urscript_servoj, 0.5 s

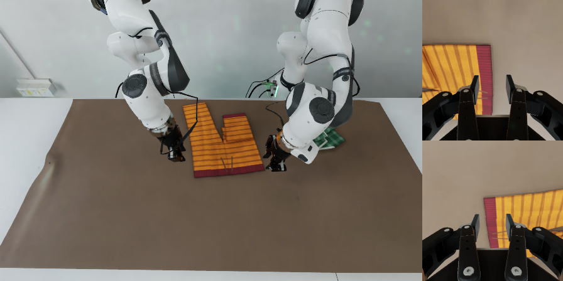R joints 14 13 4 -105 16 121 100, 584 -144 144, -1 26 -97, -100 -3 0, 40. L joints -15 20 -7 -97 -11 113 -111, 593 172 109, -13 -19 -97, 98 12 -16, 41. Camera 1052 -40 879, -59 0 -81, -1 100 1
servoj([0.2473, 0.2315, 0.0777, -1.8251, 0.2798, 2.1084, 1.7405]) # right
rq_move(138) # right
servoj([-0.2566, 0.3476, -0.1269, -1.6858, -0.1872, 1.9715, -1.9458]) # left
rq_move(136) # left

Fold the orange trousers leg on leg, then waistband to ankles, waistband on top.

servoj([0.2623, 0.3058, 0.0794, -1.7439, 0.2537, 2.0899, 1.7569]) # right
servoj([-0.2513, 0.3412, -0.1298, -1.6914, -0.1999, 1.9886, -1.9247]) # left
rq_move(137) # left
